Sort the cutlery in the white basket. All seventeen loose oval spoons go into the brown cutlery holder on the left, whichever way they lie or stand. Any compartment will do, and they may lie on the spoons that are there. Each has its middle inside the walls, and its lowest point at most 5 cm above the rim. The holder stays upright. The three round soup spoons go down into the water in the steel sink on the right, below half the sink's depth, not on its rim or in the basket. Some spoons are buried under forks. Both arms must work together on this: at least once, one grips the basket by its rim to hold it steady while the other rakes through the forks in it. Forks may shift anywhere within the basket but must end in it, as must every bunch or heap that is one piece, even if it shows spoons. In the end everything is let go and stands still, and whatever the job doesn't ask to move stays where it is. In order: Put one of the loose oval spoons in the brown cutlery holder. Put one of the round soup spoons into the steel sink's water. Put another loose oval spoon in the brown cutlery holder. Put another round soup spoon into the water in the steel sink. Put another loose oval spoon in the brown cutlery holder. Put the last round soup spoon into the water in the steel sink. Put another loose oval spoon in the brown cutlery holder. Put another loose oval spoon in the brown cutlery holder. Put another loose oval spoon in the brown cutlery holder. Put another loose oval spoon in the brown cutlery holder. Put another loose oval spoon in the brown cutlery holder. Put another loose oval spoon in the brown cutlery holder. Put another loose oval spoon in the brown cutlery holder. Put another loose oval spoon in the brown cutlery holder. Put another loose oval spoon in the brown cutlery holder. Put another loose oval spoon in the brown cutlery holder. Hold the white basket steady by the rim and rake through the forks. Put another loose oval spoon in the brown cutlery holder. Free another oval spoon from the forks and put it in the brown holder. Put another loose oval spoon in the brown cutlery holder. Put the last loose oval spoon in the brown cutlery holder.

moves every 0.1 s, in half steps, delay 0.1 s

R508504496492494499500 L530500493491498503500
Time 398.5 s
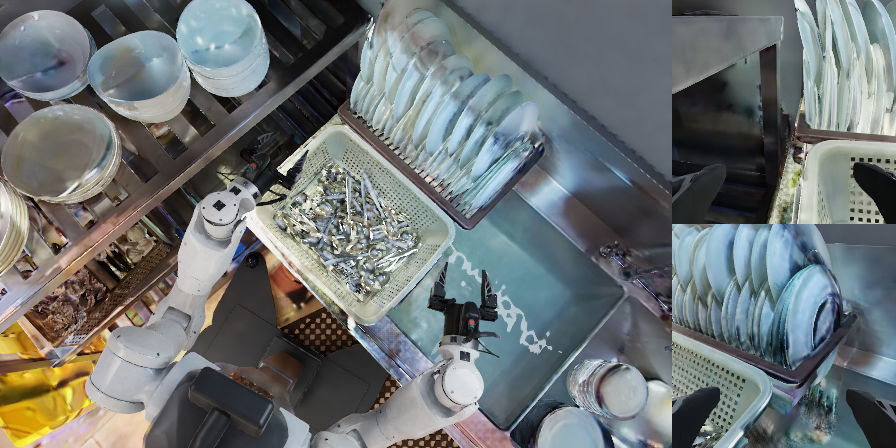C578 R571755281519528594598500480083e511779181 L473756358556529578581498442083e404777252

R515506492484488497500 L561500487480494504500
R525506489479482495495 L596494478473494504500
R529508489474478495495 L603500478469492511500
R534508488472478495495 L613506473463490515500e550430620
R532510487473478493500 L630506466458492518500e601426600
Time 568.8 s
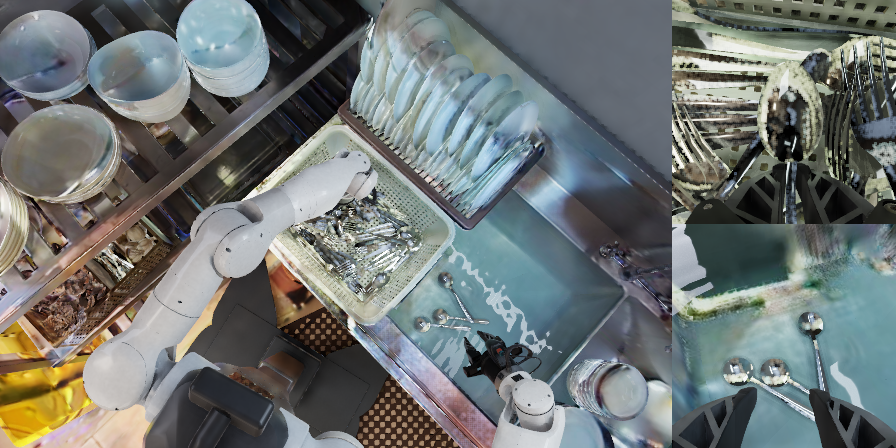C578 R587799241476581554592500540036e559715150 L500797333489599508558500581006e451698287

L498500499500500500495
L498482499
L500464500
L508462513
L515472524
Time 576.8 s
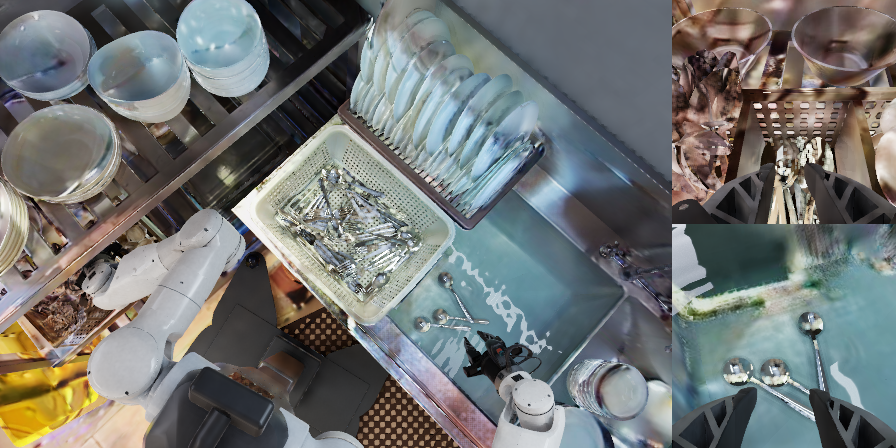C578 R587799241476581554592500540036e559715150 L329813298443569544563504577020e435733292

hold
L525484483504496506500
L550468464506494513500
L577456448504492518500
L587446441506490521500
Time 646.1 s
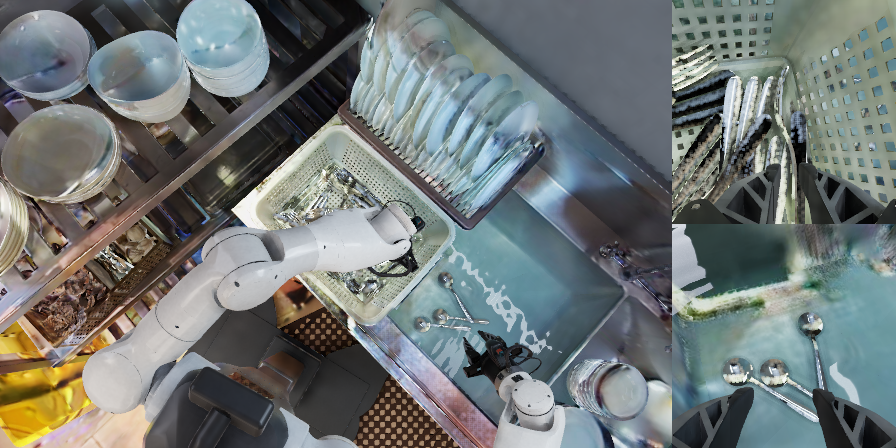C578 R587799241476581554591500540041e560712151 L542786297527596498558482421013e461686272

L536534531504500495500
L531542521503500497500
L522536510
L513524504
L508514503
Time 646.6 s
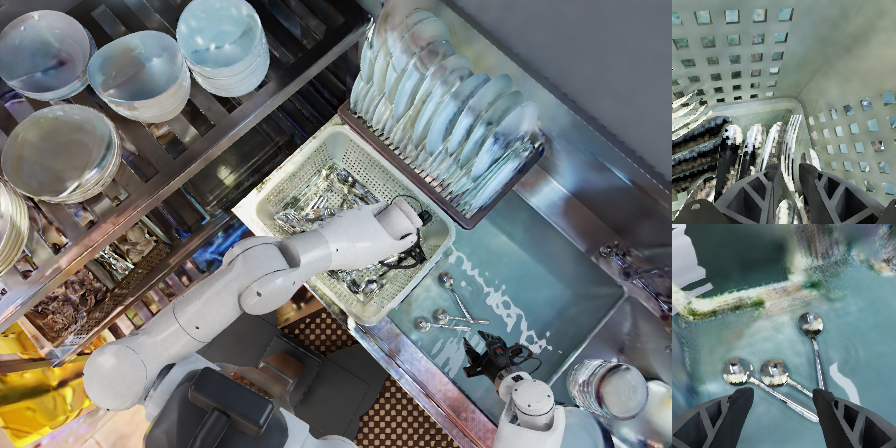C578 R587799241476581554591500540041e560712151 L548794302530595500558481421013e465697271

L504512499e512510483
L504506501500500500487e511504485
L502502501502500501487
L502498501500500500493
L500498500500500500494
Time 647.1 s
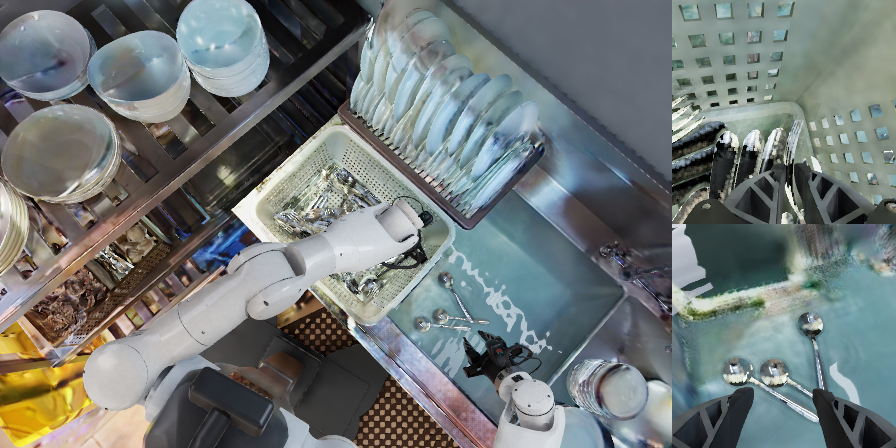C578 R587799241476581554591500540041e560712151 L549796302530595500558482421006e467700269

L500500500501500498494
L502500501
hold
hold
hold
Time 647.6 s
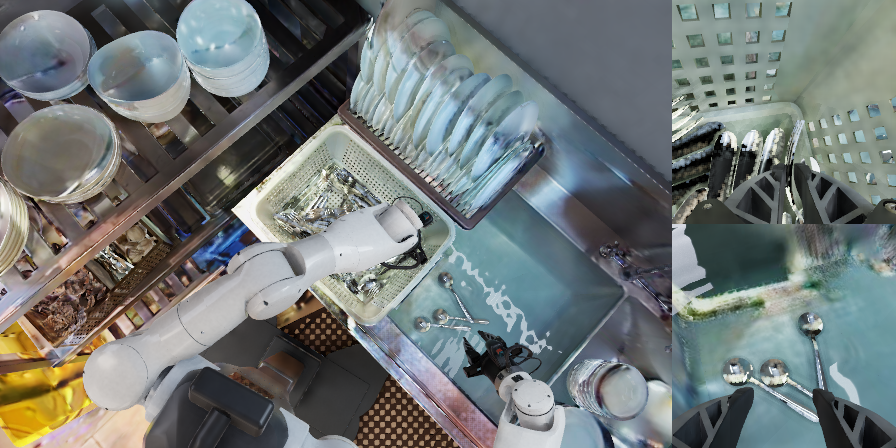C578 R587799241476581554591500540041e560712151 L549796302531595500558481420006e467697269

L503478503510500489495
L506458506520500479495
L504452508524500479495
L506458508522500478495
L501458509510502489495
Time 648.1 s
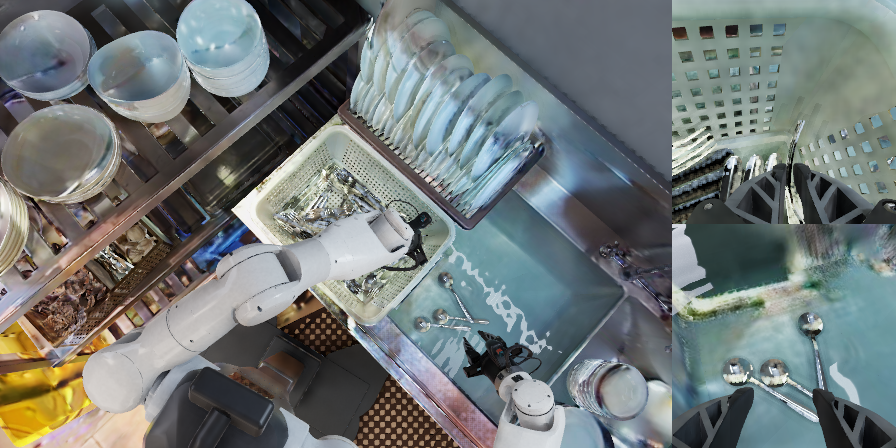C578 R587799241476581554591500540041e560712151 L552787304545588513555484418005e465687267

L494456511
L481474519492500510495
L464500519483500518495
L458518524483498518495
L460522525486498516495e501528515
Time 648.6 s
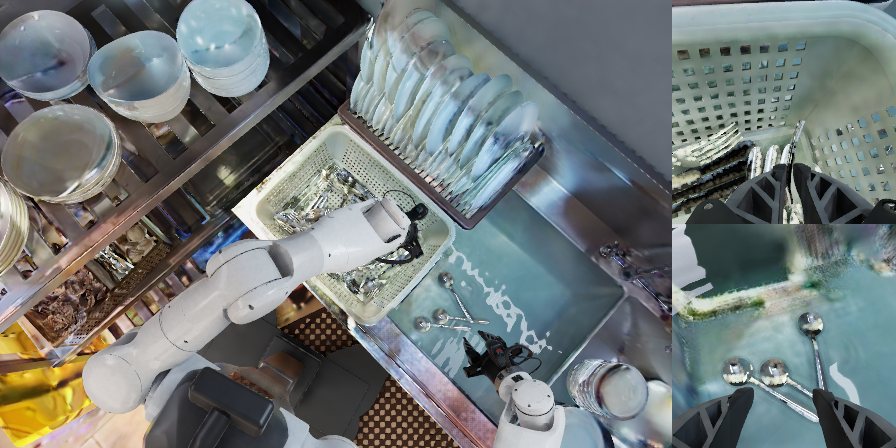C578 R587799241476581554591500540041e560712151 L545783308538592507556483419005e463684268

L465530518487500513495
L469534517490500511495
L480522508494500506514
L496504507499500502509
L501496503500500500506
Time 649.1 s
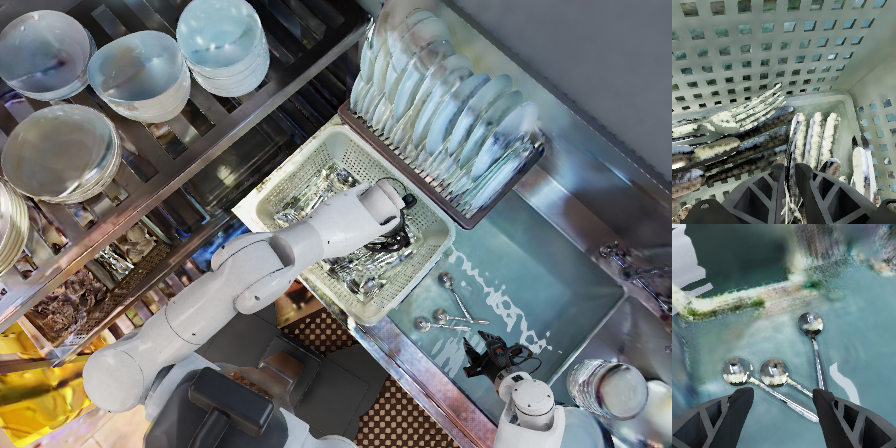C578 R587799241476581554591500540041e560712151 L538789311530595499558481420011e463690271

hold
hold
hold
L498492499
L494482498
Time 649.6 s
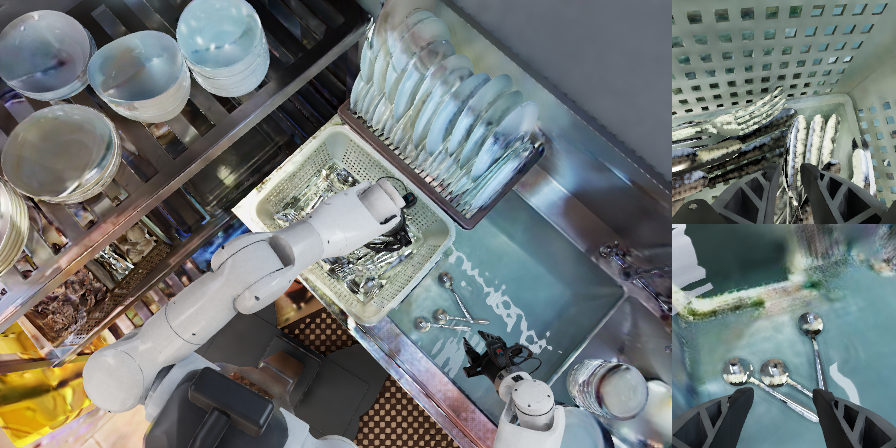C578 R587799241476581554591500540041e560712151 L538788311530595499558481420014e463687271

L494452492502500501511
L495428484499500502511
L474452440498500506513
L452490399497500509508
L437514382496504513509
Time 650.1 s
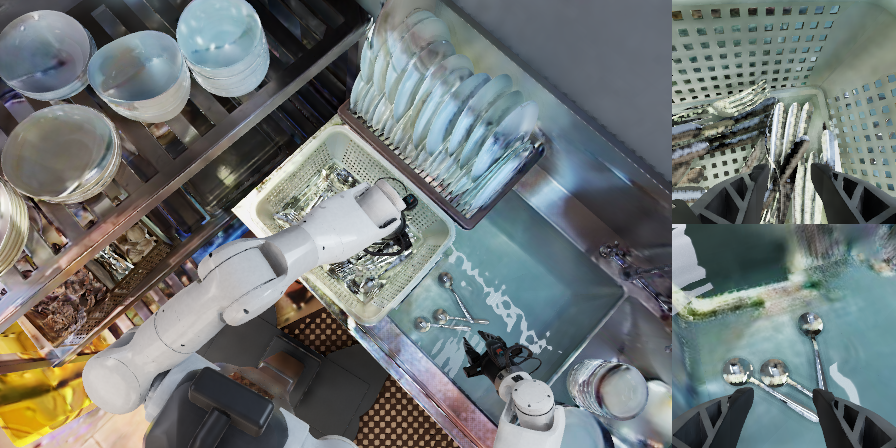C578 R587799241476581554591500540041e560712151 L535777303529596499558482421029e461677266

L440512395496502513506e470446483
L453510421497500509506e465464509
L467506434496502505500
L482504465
L493500489e494498506
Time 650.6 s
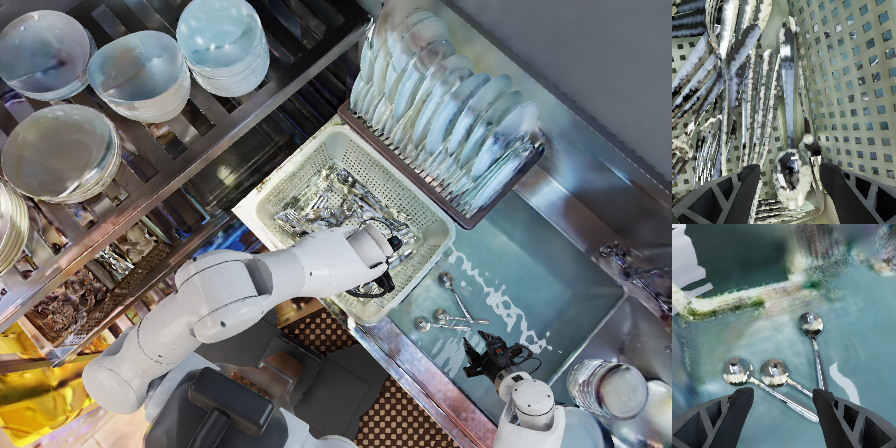C578 R587799241476581554591500540041e560712151 L523780281521598496558484420039e456666261

Le494500511
hold
hold
hold
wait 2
L508520503500498500472
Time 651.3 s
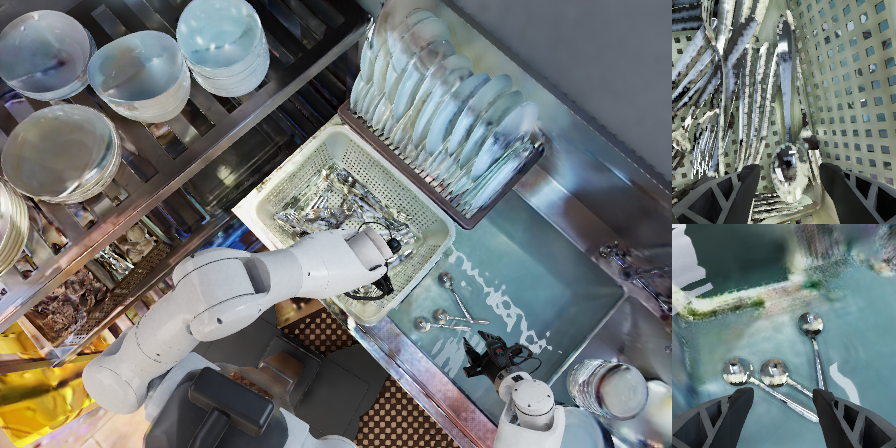C578 R587799241476581554591500540041e560712151 L523780281521598496558485420039e455667262

L516540503500496500472
L518548504499496502484e514544532
L520546504e508546539
L520544503
L517546499
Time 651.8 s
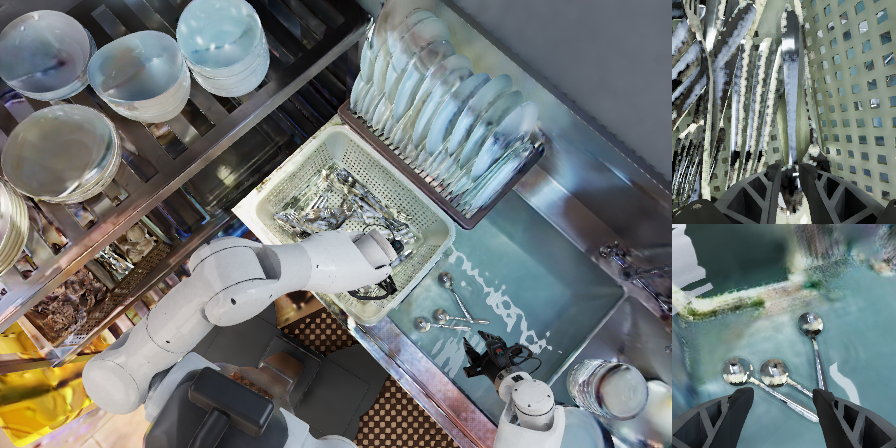C578 R587799241476581554591500540041e560712151 L526790282519598496560485421012e458674267

L513538500
L509526499
L508514503e499516515
L504510501e495512515
L504502501499498497488
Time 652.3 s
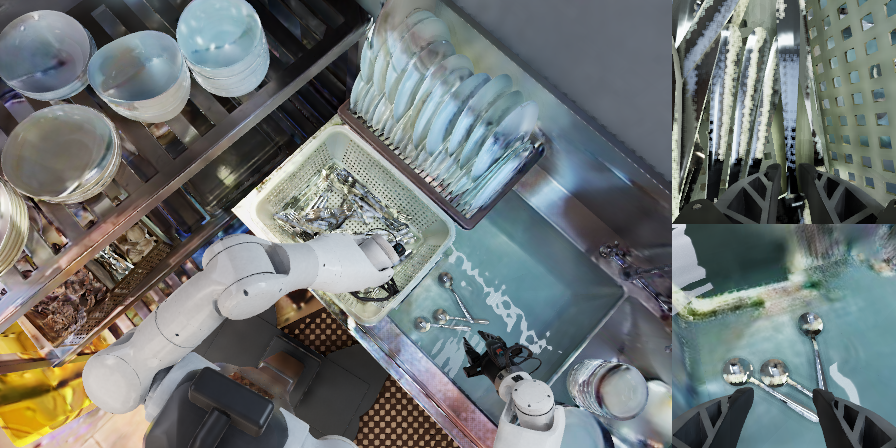C578 R587799241476581554591500540041e560712151 L528798282519598496560485421012e461681269

L504500501501498498488
L502498501500500500494
L501500498500500500494
L503500499500500500494
L502486501
L501476498
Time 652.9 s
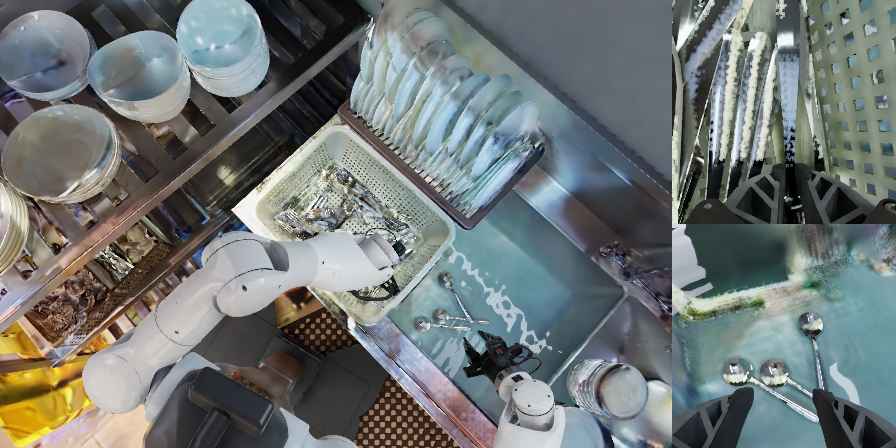C578 R587799241476581554591500540041e560712151 L529798282520598497560485422006e460681270

L502448501
L500428500
L480418521500492500494
L456418538502484501494e444442509
L434430558503476503494e434444516
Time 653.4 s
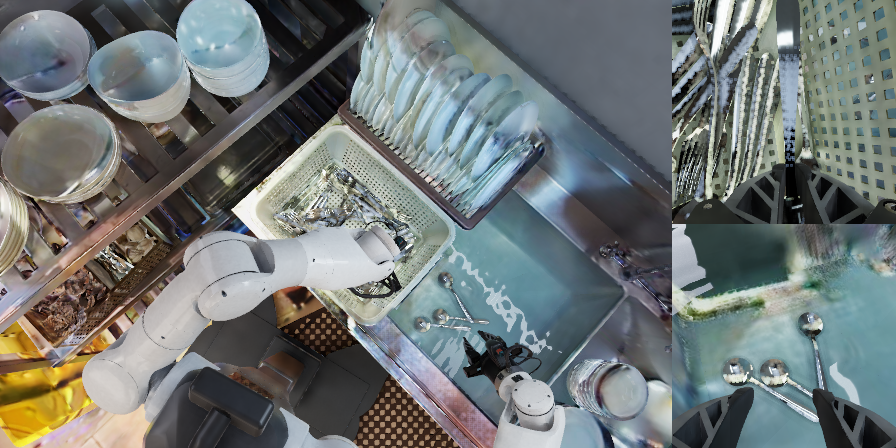C578 R587799241476581554591500540041e560712151 L524780286520598498565486425006e453670269

L426446557501472503494
L419454564501470503494
L418452567501472503494
L418452567503472503494
L421452566503470503494
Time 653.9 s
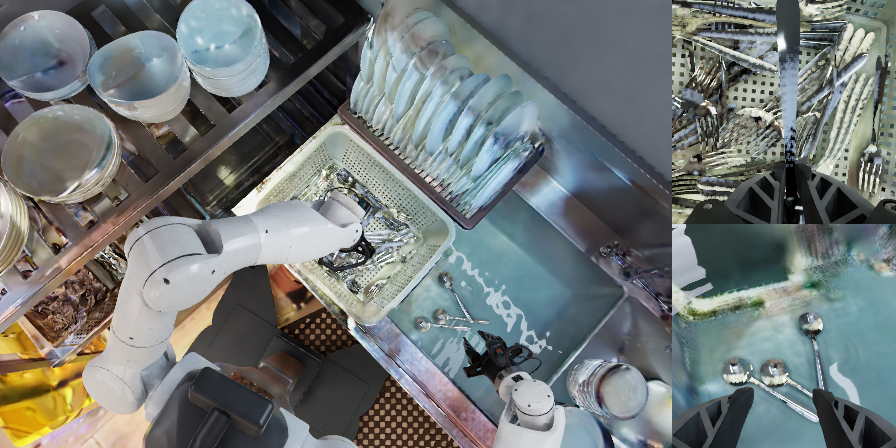C578 R587799241476581554591500540041e560712151 L504767303517598505582488444006e437659271

L427456560501472503494
L432460557501476503494
L447468543501482503494
L461474533502486501494
L480486514502492501494
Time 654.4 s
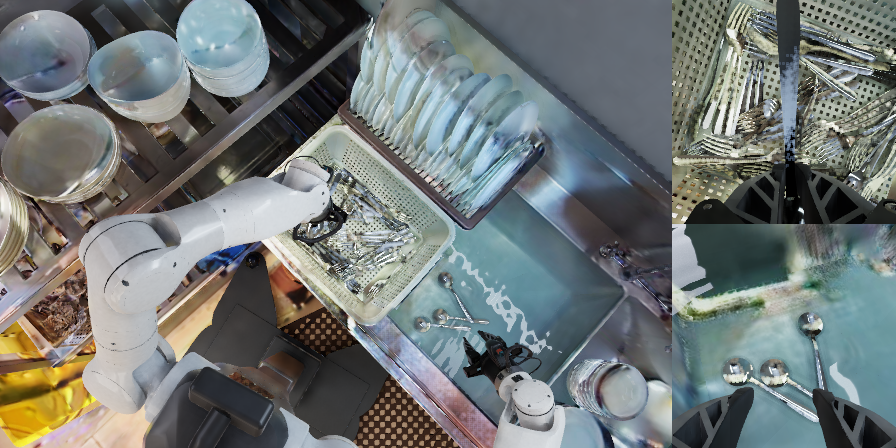C578 R587799241476581554591500540041e560712151 L489758315514599509592491461006e428654270

L492494504
L500500500
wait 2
L487498494504488501494
L474498489505474504494
L457498483508466507494
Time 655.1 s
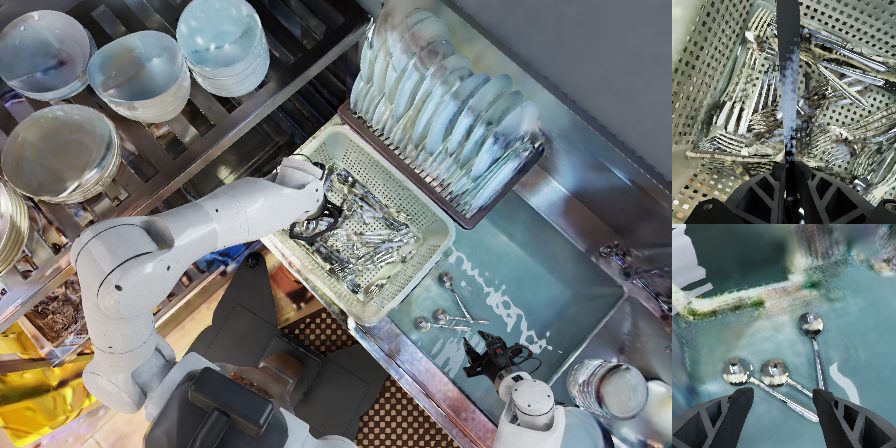C578 R587799241476581554591500540041e560712151 L486757315512599512596492471006e427651267

L449498481510460508494
L446498478509458510494
L448500480509458510494
L448500480510458508494
L448498480512458508494
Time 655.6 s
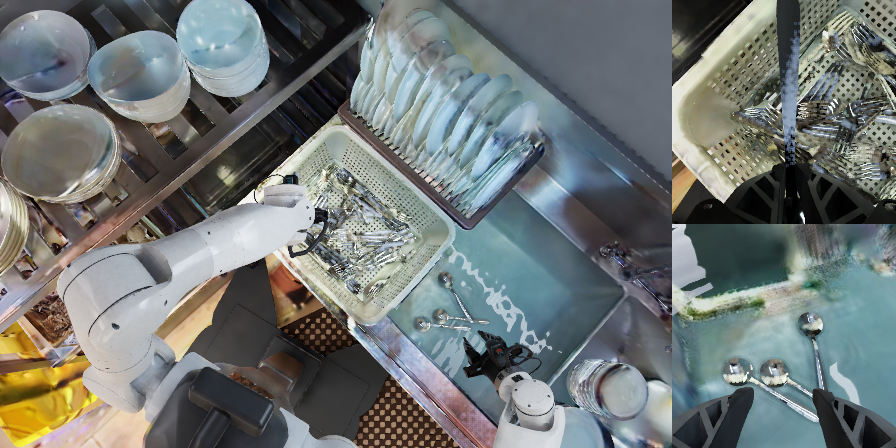C578 R587799241476581554591500540041e560712151 L473757310498597523600500510006e428646257

L448498478512458508494
L448498478510458508494
L448498478510458508494
L450498479510458508494
L446500478509458510494
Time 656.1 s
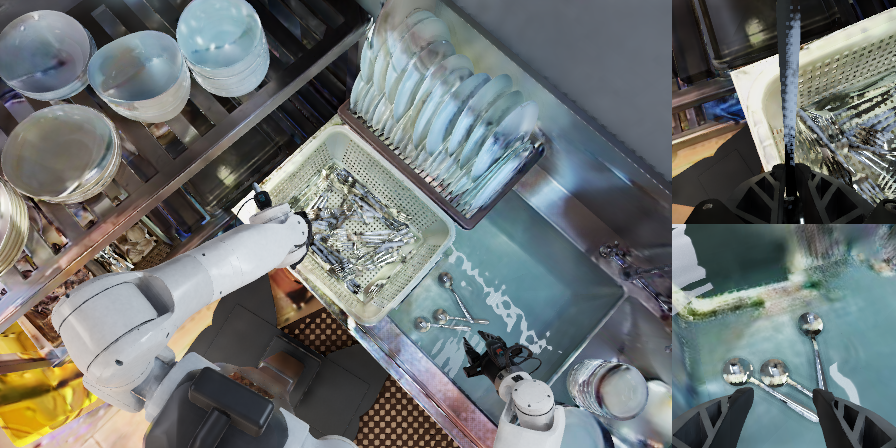C578 R587799241476581554591500540041e560712151 L460757305481594528587503548006e429644248

L444500479511458510494e499498489
L427514480513460513494e501500496
L412530474514462515494
L394546475514472522494
L388556477513482523494
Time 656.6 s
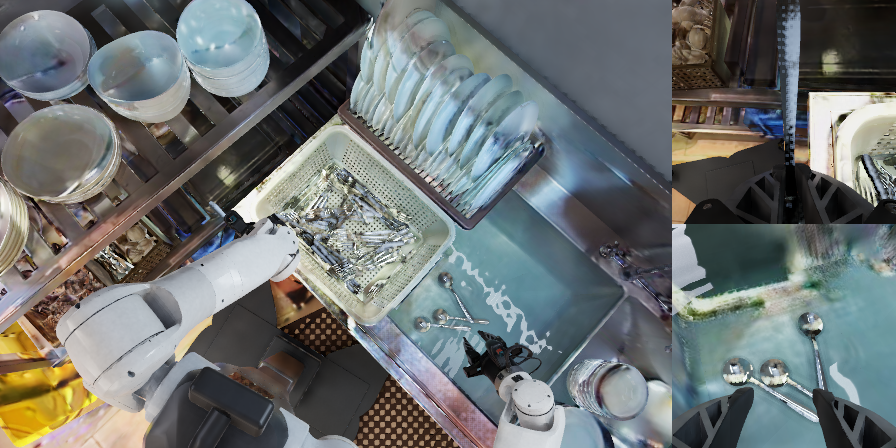C578 R587799241476581554591500540041e560712151 L440762300459586530565505575006e433645248

L383564477511488525494e520522553
L384566480510492527494e519534574
L388570477506492525494
L388568477507492523494
L384562480509494524495
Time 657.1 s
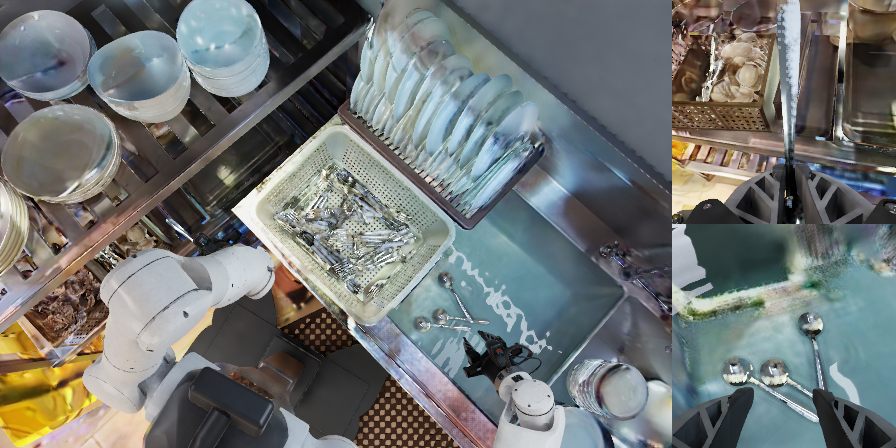C578 R587799241476581554591500540041e560712151 L411779296440572534557509582006e441656262

L383556477508494526494
L379546476506492525494
L375538475505490523495
L374524474504490520495
L372516474502488518495e508586545
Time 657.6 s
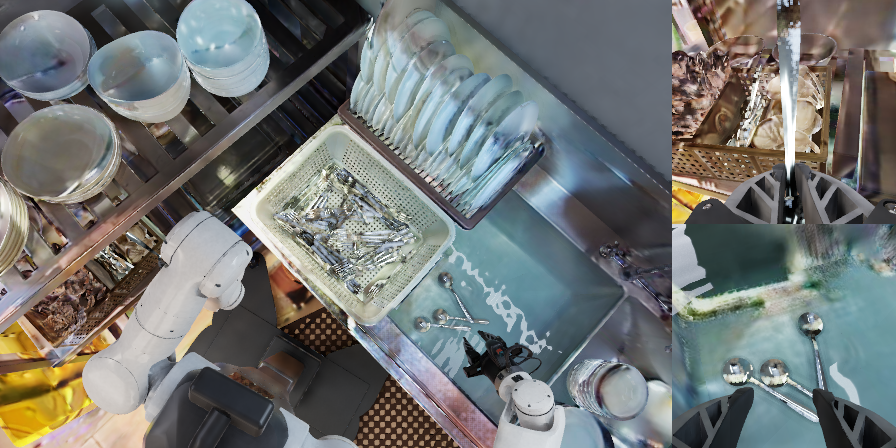C578 R587799241476581554591500540041e560712151 L380791291425556534549514586006e448678280

L370506471504492514495e498584544
L371500476506498513495
L377498484508504507495
L384500499512512502495
L403498512513518500495
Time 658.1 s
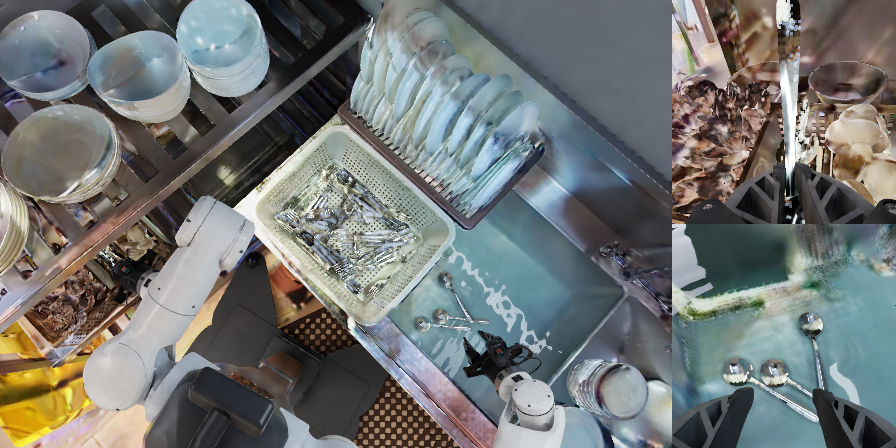C578 R587799241476581554591500540041e560712151 L349792288422548540550510586006e443700291

L423498522511522498495
L448506529509522492495
L459510522505518491495
L474530514498514487495
L485544508491508484495e478538503
